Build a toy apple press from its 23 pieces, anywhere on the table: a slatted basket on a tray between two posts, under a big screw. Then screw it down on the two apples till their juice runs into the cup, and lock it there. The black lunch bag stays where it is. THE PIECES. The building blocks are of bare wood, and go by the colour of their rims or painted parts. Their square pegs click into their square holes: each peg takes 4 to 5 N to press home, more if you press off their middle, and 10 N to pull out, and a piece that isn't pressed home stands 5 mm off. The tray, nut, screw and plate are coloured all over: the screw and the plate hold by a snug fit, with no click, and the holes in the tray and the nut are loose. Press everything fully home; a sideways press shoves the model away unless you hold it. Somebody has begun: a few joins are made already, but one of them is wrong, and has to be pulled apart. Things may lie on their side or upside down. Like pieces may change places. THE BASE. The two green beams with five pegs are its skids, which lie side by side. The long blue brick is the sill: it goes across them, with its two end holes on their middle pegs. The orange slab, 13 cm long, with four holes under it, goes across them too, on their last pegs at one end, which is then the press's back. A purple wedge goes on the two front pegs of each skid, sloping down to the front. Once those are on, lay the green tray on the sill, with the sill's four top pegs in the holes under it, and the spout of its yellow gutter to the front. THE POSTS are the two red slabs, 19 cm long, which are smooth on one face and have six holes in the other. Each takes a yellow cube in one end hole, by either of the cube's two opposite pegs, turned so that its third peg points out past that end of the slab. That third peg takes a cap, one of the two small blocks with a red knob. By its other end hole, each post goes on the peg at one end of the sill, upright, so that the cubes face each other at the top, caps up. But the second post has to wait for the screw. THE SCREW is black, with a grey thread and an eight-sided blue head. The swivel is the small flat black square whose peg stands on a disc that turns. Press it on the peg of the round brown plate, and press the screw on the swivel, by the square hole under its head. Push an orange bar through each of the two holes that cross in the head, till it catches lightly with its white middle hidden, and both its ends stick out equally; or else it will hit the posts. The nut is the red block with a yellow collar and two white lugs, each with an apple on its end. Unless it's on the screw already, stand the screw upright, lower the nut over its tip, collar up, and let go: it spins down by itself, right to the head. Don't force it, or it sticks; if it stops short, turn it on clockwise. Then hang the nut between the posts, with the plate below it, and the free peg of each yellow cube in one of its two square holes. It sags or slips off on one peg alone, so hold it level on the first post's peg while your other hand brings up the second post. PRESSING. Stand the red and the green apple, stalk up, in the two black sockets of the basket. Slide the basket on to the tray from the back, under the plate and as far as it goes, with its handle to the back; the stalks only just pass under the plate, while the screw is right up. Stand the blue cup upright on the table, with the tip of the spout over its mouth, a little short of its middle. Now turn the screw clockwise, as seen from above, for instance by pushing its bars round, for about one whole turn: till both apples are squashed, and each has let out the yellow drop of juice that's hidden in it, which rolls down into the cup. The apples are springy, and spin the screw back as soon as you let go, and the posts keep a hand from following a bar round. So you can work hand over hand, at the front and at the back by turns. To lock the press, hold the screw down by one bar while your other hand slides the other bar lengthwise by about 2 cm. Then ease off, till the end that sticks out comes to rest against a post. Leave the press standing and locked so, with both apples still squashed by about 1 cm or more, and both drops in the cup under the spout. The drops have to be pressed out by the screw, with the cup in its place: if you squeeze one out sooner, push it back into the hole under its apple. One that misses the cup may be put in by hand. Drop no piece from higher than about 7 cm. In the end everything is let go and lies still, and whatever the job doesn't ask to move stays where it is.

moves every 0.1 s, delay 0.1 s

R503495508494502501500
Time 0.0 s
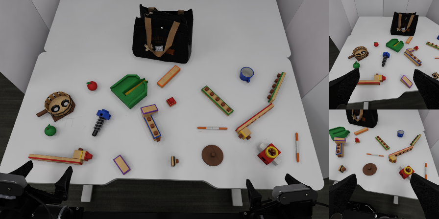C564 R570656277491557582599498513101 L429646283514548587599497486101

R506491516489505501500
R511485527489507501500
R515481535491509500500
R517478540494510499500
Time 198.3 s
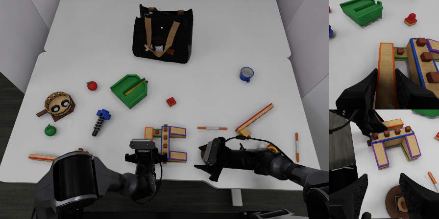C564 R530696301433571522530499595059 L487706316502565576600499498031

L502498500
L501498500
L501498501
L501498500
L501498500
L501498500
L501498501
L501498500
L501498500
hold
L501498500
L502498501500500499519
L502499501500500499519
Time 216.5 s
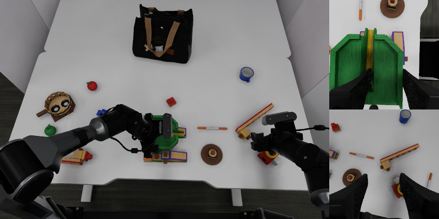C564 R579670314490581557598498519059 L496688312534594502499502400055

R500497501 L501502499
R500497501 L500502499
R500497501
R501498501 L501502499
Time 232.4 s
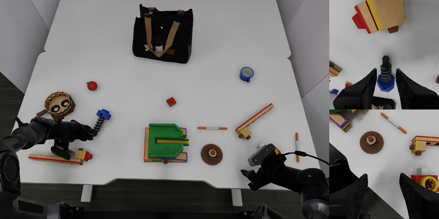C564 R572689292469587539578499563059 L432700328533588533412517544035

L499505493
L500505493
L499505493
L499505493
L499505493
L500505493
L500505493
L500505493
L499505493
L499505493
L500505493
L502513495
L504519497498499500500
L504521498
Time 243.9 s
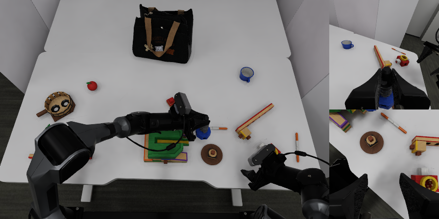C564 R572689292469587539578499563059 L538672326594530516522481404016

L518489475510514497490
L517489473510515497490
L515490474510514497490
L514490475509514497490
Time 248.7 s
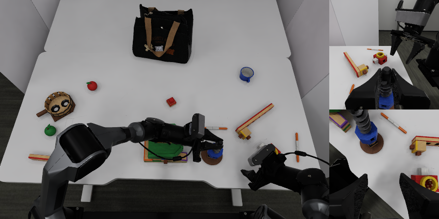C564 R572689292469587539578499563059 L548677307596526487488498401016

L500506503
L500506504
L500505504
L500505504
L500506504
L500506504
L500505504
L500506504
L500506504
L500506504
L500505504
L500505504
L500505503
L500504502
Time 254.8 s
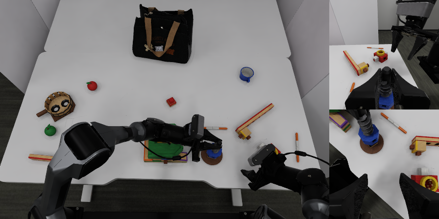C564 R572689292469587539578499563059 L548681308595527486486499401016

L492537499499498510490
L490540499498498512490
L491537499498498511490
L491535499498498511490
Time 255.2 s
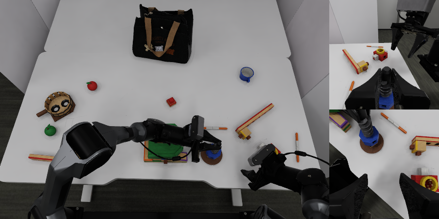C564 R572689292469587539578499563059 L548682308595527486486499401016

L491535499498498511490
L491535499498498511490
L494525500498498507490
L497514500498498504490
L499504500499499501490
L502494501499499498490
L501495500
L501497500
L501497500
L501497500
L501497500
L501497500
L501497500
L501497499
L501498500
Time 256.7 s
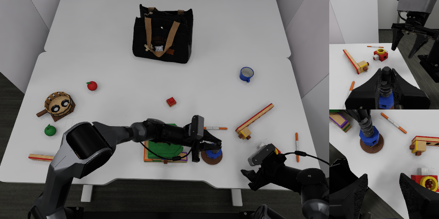C564 R572689292469587539578499563059 L548682308595527487487499401016

L501498499
L501498499
L500498499
L500498499
L501498498
L501498499
L501498499
L501498499
L501498498
L500498499
L500498499
L501498498
L500499498
L500498499
L500498499
L500499498
R503501500499506502500 L501499499500500500524
R506502500497512503500 L501499499500500500524
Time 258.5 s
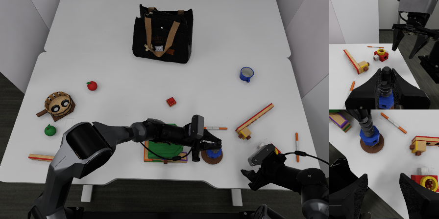C564 R572689292469587539578499563059 L548682308596527487487499401019

R508503501496518505500 L491490499500500500519
R510503501495522507500 L481480500500499501500
R512504501494524507500 L482479499499493505500
R512505501494525507500 L487483498498489509500
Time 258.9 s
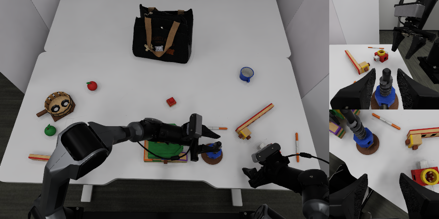C564 R574689293471587541587506549059 L546678308596527489489498401040

R512505502494526507496 L493490497497484513500
R513506501494526507500 L496494496496482515500
R513506501494526508500 L497495496496480515500
R513507500494525508500 L496496497496480515500
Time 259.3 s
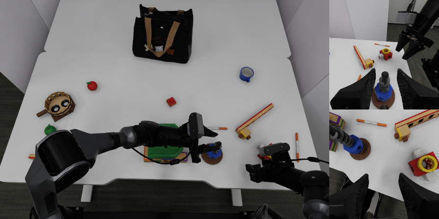C564 R577689293475587543596516523056 L544673308593538503504496400040

R513507500494525508500 L495499498496479515500
R513507501494525509500 L494501498495479515500
R513506501494525509495 L495503499496478513500
R513506501494525509495 L496502500497478512500
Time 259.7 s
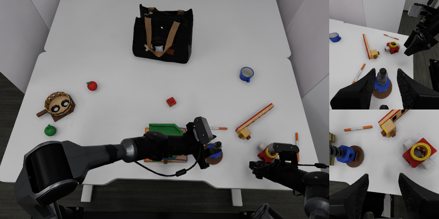C564 R581690294478587544596526497055 L543673306582553520527494404040

R514505501495525508500 L496502501498479511500
R515505502495526508500 L495502501497477510500
R516505502495525508500 L495503501498476509500
R516504502495525508500 L495506501499477509500
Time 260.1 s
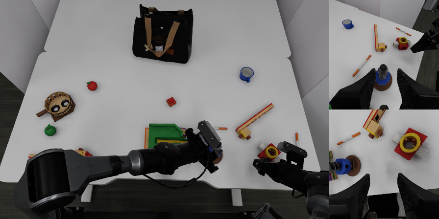C564 R584692293480588544589535470052 L543674305569563535549495413040

R516504503496525508495 L495507501500484507500
R516503503496525508495 L495505503501491505500
R516504503496525508500 L496502504502496503500
R517503503496525508500 L497501503502497502500
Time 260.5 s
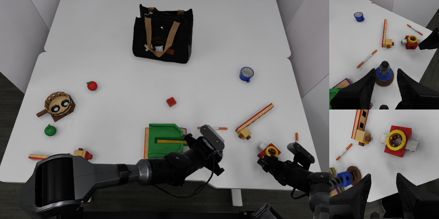C564 R587693294483588544574541447047 L542675304559567544561498421040

R517504503496525508500 L498501502
R517504503496525508500 L498501502
R517504503496525507494 L499500502502499502500
R517504502496526507494 L498500503502500502500
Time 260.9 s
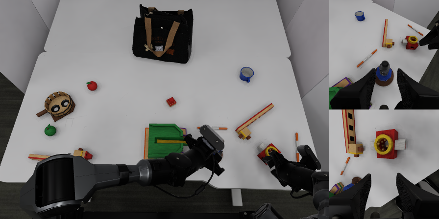C564 R591694294485588544553545428046 L542675304559567545563497422040

R518504502496526508500 L498500503502500502500
R518504502496525508500 L498501503502499502500
R518504502497525508500 L497501503502499502500
R517504502497525507500 L497501503502499502500
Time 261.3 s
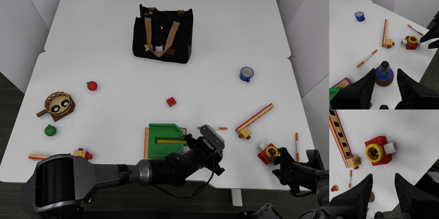C564 R595695295487589544527545415041 L542675304559567545562497422040

R517504502497525507495 L497501503502499502500
R517504502497525508495 L497501503502499502500
R518504502497526508500 L497501503502499502500
R518504501497525508500 L497501503502499502500
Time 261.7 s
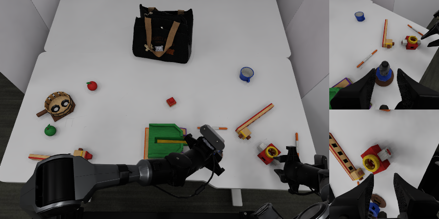C564 R599696295490589543499544410037 L542675304559567545562497422040

R518504501497525507500 L497501503502499502500
R518504501497525507500 L498501503502499502500
R517504501498526507495 L499501502
R518504501498526508495
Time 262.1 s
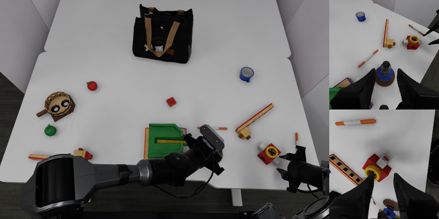C564 R603697296493590543472539413036 L542675305558567546563498422040

R518505501498526508500
R518505501498525507500
R518505501498525507500
R518504501498526507500
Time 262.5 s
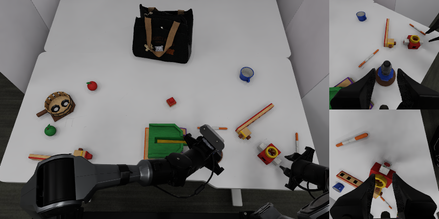C564 R607698296495590543446533423032 L542675305558567546563499422040

R518504501498526507500
R518504500499526507500
R518505500499526508500
R517505500499525507500
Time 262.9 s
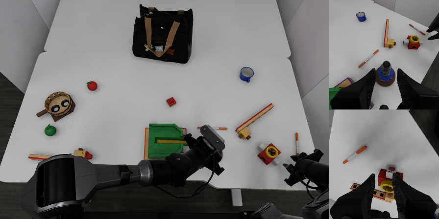C564 R612699297498591542424526440032 L542675305558567546563499422040

R517505500499525507500
R518505500499526507500
R518505500499526507500
R518504500500526507500
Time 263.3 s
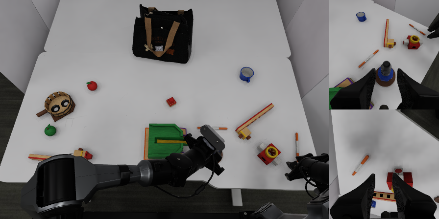C564 R616700297501591541409518462032 L542675305558567546563499422040

R518504500500526507500
R518505500500526507500
R517505500500525507500
R515504499500522506500
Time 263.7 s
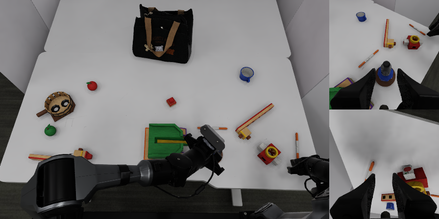C564 R620701298504591541401510488032 L542675305558567546563499422040

R514504499500519505500
R513504499500518504500
R513504498500518504500
R513504498500518504500
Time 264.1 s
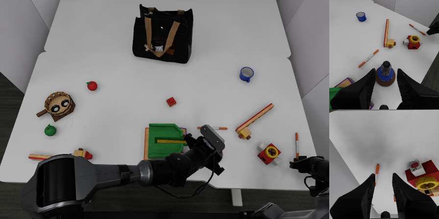C564 R623702298506591540400503507032 L542675305558567546563499422040

R510503498500513503500
R508502498500508501500
R506502498500504500500
R505502498
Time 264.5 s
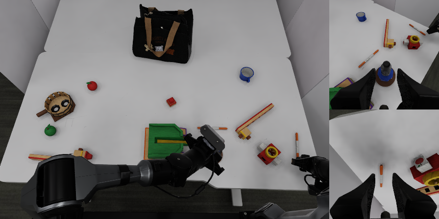C564 R625702298507591540402500519032 L542675305558567546563499422040

R504502498
R504502497
R504502497
R504502497
R504502497
R504502497
R503502498
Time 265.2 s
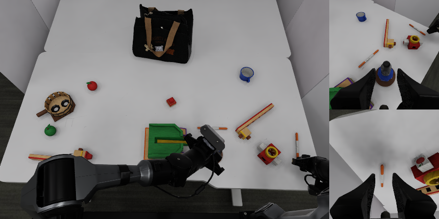C564 R626702298508591540402500520032 L542675305558567546563499422040

R502502499
hold
hold
hold
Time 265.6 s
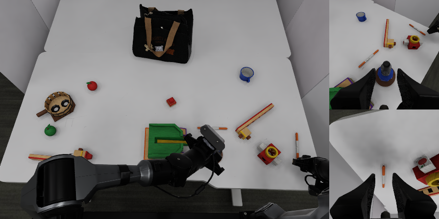C564 R626702298509591540402500521032 L542675305558567546563499422040

hold
R501507503 L504504504
R501513505 L508509506
R501515507 L509511508
R500510506 L505508508
R499508505 L505505508
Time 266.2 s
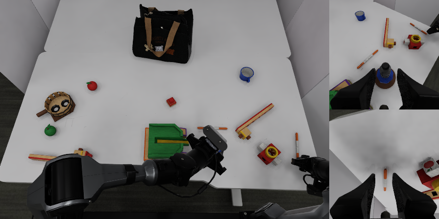C564 R627706299509591540403500522032 L544678306557568547563500422040

R498508505 L505504507
R498509505 L506504506
R498508505 L506505506
R498508505 L506505506
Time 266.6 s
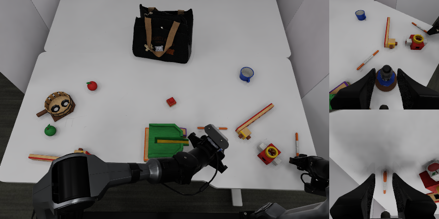C564 R627709301509591540402500522032 L546680307556568547564501423040

R498508504 L506505506
R498506504 L505503505500500499500
R498503503 L503501503
R498502502 L502500503
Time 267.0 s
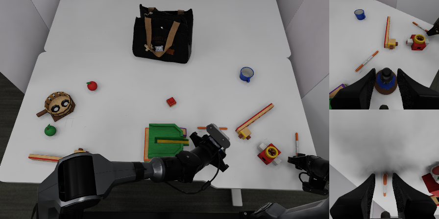C564 R628711302509591540402500522032 L547682309556568547564501423040

R498502501499500501488 L501499502499500499489
R498502501499499501488 L501499502499500499489
R497502500500499501495 L500499502500500500494
R495502500
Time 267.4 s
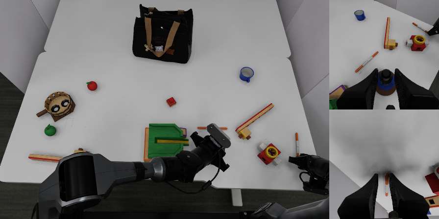C564 R629711302511591540403502523021 L548682309557567547564501423030

R494502501
R494502500
R494502500499499502480 L499501501499500500471
R494502500499499502480 L499501501499500500471
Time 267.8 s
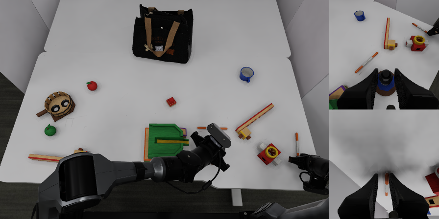C564 R629711302511591540403502523014 L548681309557567548563501423023

R494502500500499502493 L499501501499500499484
R494502500500499502494 L500501501499500499484
R494502500500499502494 L500501501499500499484
R494502500
R494502500
R494502500
R494502500
R494502499
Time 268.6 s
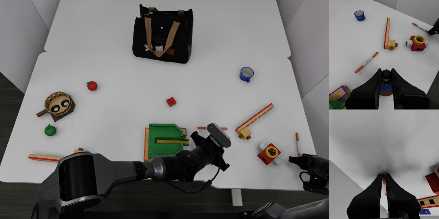C564 R629711302511591540403502523007 L548681309557567547563501423016

R494502499
R494502500
R494502500
R494502500
R494502500
R494502499
R494502500
R494502500
R494502499
R494502500
R494502500
R494502500
R494502500
R494502500
R494502500
R495502499
R495502499
R495502500
R495502500
R495502500
R494488499500498501494 L500501500
R493474499500497501494 L501502500
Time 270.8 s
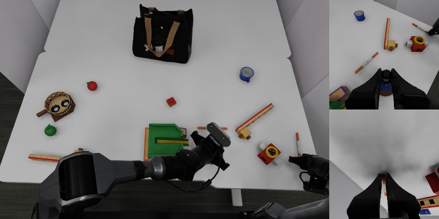C564 R629711302511591540403502523007 L548681309557567547563500423016

R485471500501491501494 L501502500
R481472502502485500494
R477476505503479499494
R475479505504477499494
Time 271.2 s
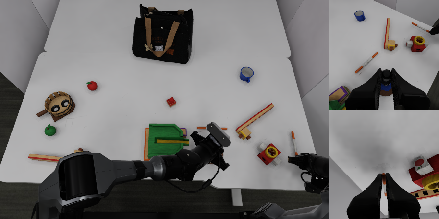C564 R622704302503591541401497512007 L548681309557567547563500423016

R473481504504475498494 L498509499500499502490
R472482503504475498494 L495516499499499504490
R471482502504475498494 L493522498498498505490
R471482502504476499494 L490528498497498507490
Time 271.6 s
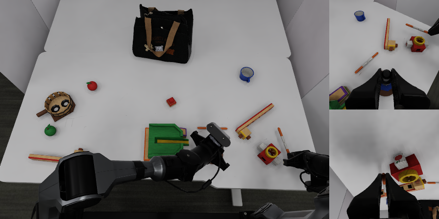C564 R613699303491590543401496486007 L548681309557567547564500423016

R471483502504475499494 L490528498497498507490
R471483502504475499494 L490527498498498507490
R471483502504475498494 L491526498498498507490
R472482503505476498494 L491526498498498507490
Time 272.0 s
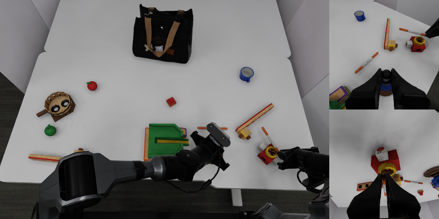C564 R602695304477588542408495460007 L548681309557567547564500423016

R474483502505476498494 L491527497497498506490
R475484502505475498494 L491526497498499506490
R480488500504475497494 L491526497498499506490
R485493498503476495494 L490527498497498507490
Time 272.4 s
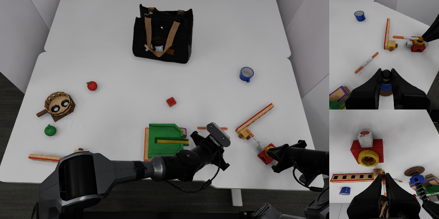C564 R592692304465586537423496437007 L548681309557567547564500423016

R492500494502476494494 L491526498497498507490
R496506492501476493494 L491526498498498507490
R499510490500476493494 L491526498497498506490
R499512490499476493494 L491526498497498506490
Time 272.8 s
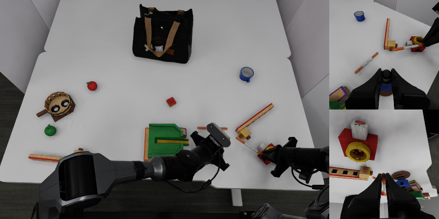C564 R587693301460587528441498419007 L548681309557567547563500423016

R500511491499477493494 L491526498497498506490
R501511492500479493494 L490526498497498507490
R500509496501484493494 L490526498497498507490
R500507500502488494494 L491526498498498507490
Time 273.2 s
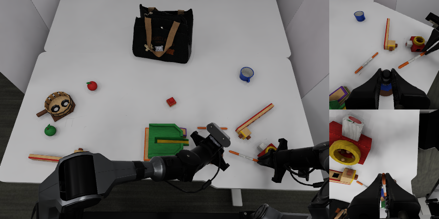C564 R585697297458589515463498407007 L548681309557567547563500423016

R500505501501493495494 L491526498497498506490
R499504502501496496494 L491526498497498506490
R498504503501498497494 L491526498497498506490
R498503504502500497494 L490526499497498507490
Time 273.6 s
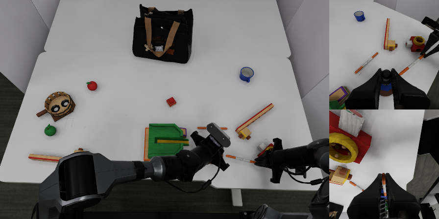C564 R583699297458590511472498404007 L548681309558567547563500423016

R497503505502501497494 L490526498497498507490
R498502506502501497494 L490526498497498507490
R501500506502501497494 L491526498497498506490
R503499506502501498494 L491526498497498506490
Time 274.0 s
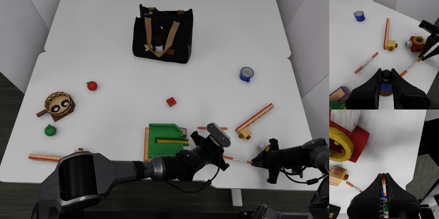C564 R580700297459591510473498404007 L548681309558567547563500422016

R504499505502502498494 L491526498497498506490
R504499505502502498494 L490526498497498507490
R504499505502502498494 L490526499497498507490
R505499505502502498494 L490526499498498507490
R505499505502501498494 L490526498497498506490
R504499504 L491526498497498506490
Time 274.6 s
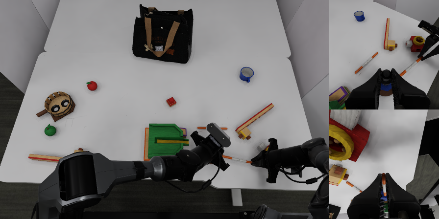C564 R580700297459591510473498404007 L548681309558567547563500422016

R504499504 L491526498497498506490
R504499504 L490526498497498507490
R504499504 L490526499497498507490
R504499504 L490526499498498507490
R504499504 L490526498497498506490
R504499503 L491526498497497506490
R503499503 L490526498497498506490
